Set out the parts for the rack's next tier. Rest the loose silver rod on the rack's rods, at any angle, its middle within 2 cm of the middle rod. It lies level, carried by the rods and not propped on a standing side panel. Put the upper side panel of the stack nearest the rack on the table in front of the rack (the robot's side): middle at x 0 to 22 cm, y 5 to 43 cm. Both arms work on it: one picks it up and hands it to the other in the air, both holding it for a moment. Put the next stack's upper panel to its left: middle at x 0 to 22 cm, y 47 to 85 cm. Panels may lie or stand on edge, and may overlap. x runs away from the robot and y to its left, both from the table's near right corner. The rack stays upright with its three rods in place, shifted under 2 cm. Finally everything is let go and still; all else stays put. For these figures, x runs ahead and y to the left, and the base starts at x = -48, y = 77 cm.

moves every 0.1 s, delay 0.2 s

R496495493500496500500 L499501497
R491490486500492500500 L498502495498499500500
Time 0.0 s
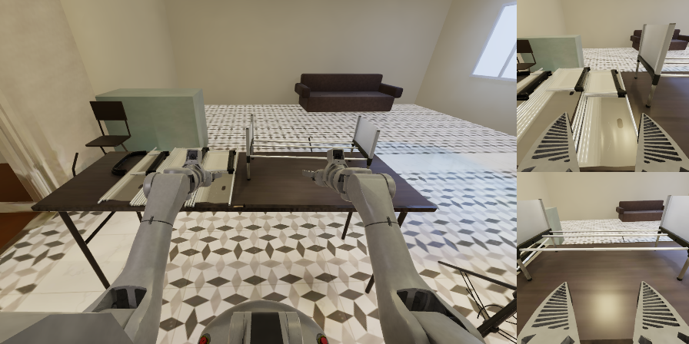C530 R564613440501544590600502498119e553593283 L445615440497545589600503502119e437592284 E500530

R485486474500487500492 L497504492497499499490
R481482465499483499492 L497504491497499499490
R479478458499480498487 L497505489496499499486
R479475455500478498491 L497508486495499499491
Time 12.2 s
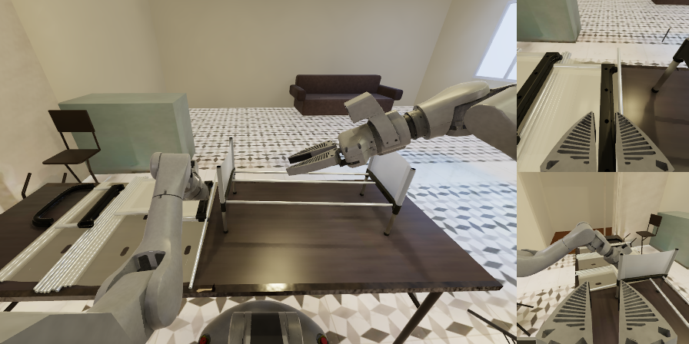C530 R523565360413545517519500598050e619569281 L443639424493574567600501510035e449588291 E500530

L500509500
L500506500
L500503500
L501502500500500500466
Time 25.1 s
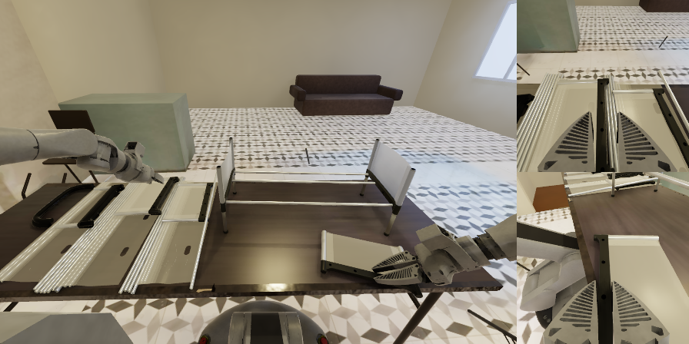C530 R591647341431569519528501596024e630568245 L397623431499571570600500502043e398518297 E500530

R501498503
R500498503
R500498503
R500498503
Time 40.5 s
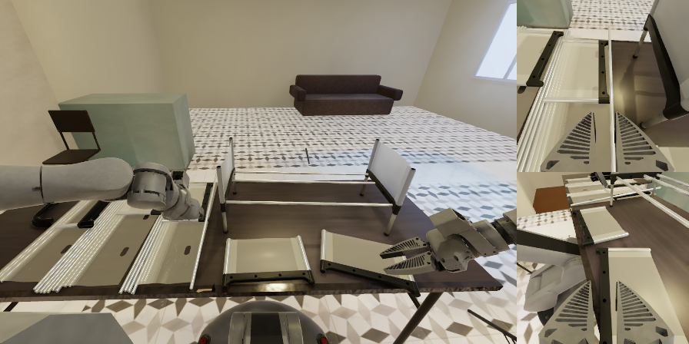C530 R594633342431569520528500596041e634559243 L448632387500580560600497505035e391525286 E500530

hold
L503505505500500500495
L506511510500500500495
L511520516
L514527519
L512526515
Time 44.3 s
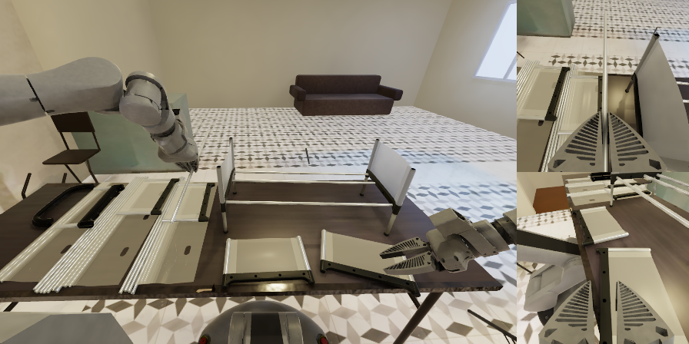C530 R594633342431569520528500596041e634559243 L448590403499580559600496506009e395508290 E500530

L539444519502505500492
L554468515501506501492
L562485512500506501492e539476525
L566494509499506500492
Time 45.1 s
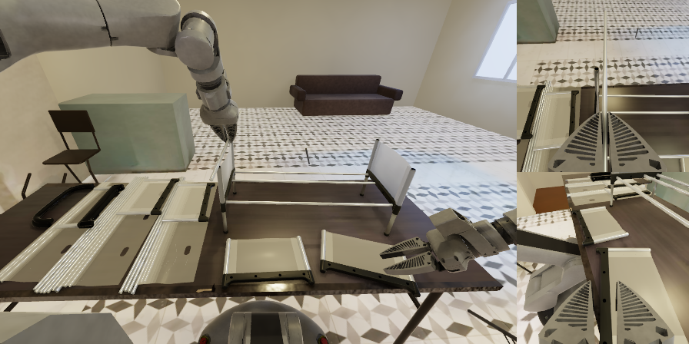C530 R594633342431569520528500596041e634559243 L482569413505582558600497495009e419488306 E500530

L553528506500505500492
L537544503500503500492
L523558500
L517563497e516522512
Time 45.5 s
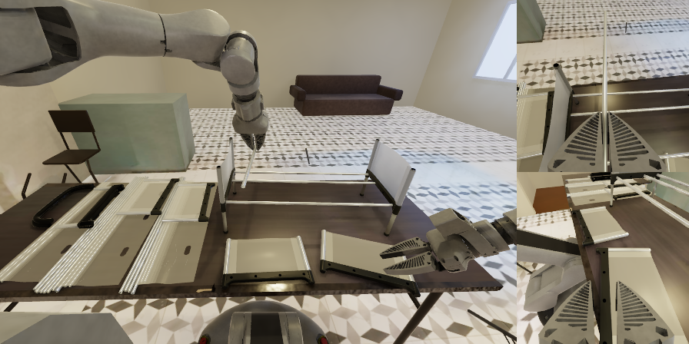C530 R594633342431569520528500596041e634559243 L503579416509582556599497489009e436489313 E500530

L516562497e518522511
L514549499
L510544499
L506534499
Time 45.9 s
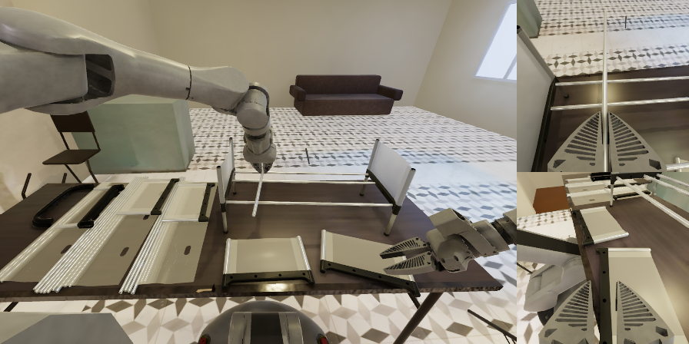C530 R594633342431569520528500596041e634559243 L509603416509582556599497488009e442498319 E500530

L504526498
L502517499
L501512500e507500501
L501505501e506497500
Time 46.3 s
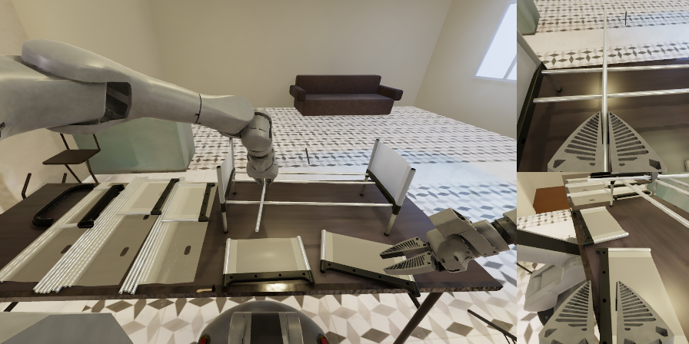C530 R594633342431569520528500596041e634559243 L511616416509583556599497488009e445505321 E500530

L503498501
L502499500
hold
hold
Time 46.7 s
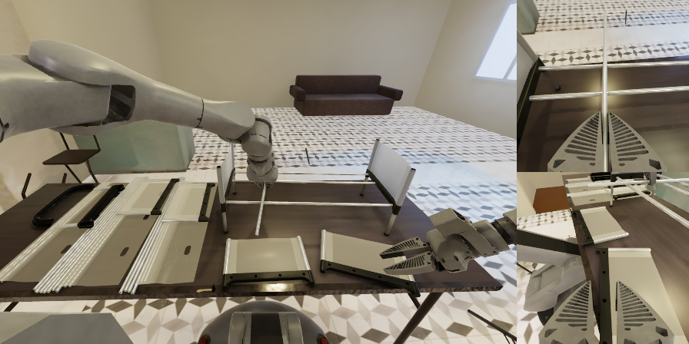C530 R594633342431569520528500596041e634559243 L511619416509583556599497488009e446505321 E500530

hold
hold
L501499500500500499520
L500499500500500500520
L499499500500500500516
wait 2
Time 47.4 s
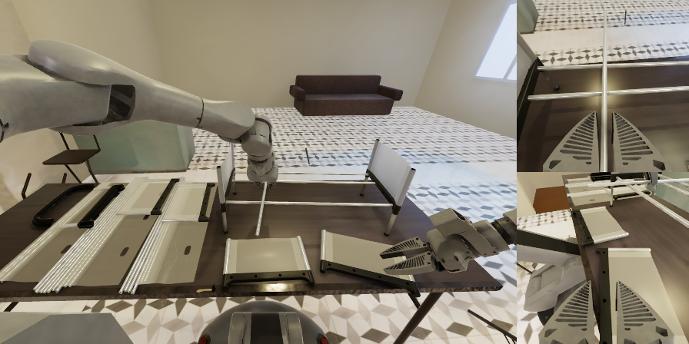C530 R594633342431569520528500596041e634559243 L511618416509583555599497488026e446505321 E500530

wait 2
L500492498
L500485497
L499475493
L497470488
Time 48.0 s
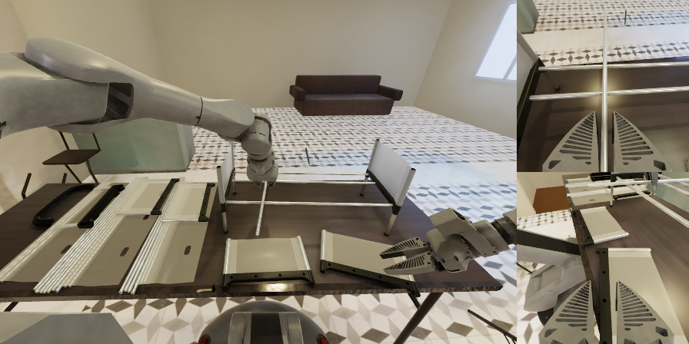C530 R594633342431569520528500596041e634559243 L511617416510583555599497488027e445504321 E500530

L496469486
L496471485e491472489
L497477489e497474490
L500479495
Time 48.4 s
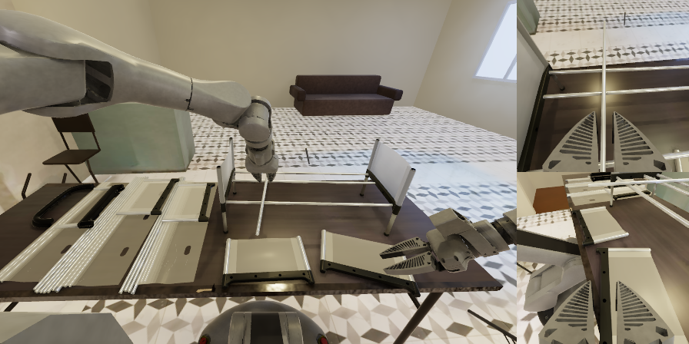C530 R594633342431569520528500596041e634559243 L510607410509583555599497488027e441497318 E500530

L500489498
L499496500
L499498501
hold
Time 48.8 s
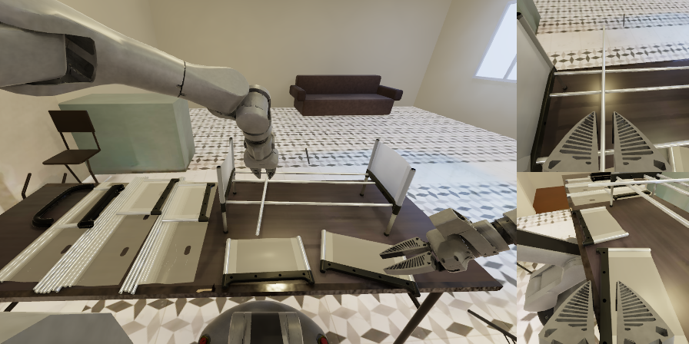C530 R594633342431569520528500596041e634559243 L510601407510583555599497488027e440491316 E500530

hold
hold
hold
hold
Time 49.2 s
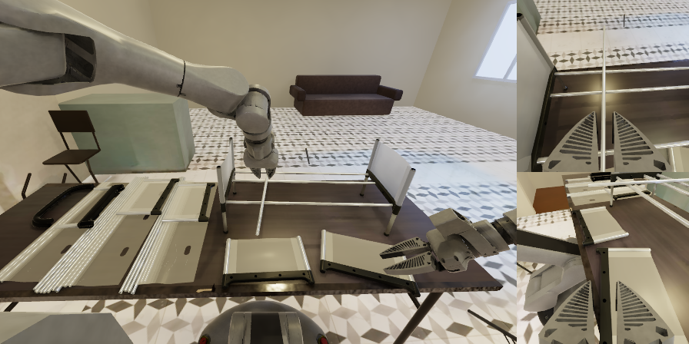C530 R594633342431569520528500596041e634559243 L510601407509583555599497488027e440491316 E500530

hold
hold
hold
hold
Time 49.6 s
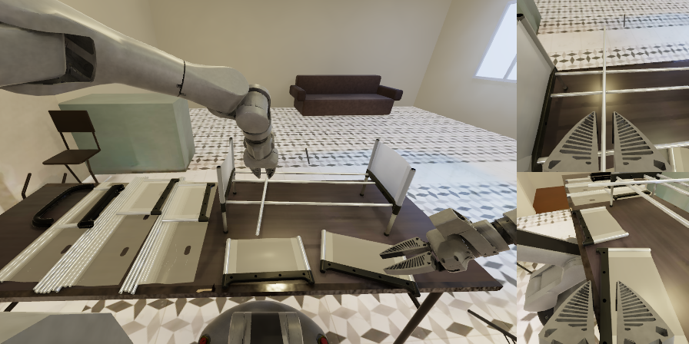C530 R594633342431569520528500596041e634559243 L510601407509583555599497488027e440491316 E500530

hold
hold
hold
hold
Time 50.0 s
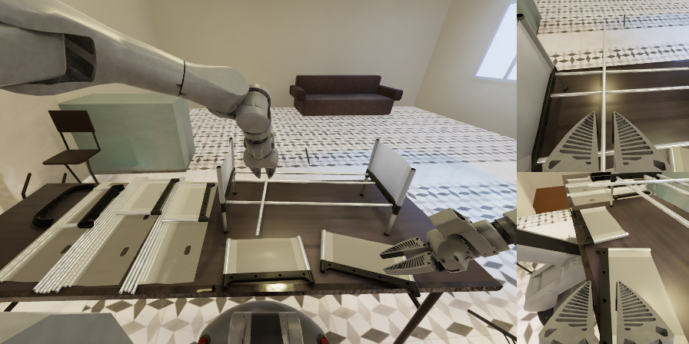C530 R594633342431569520528500596041e634559243 L510601407509583555599497488027e440491316 E500530

done
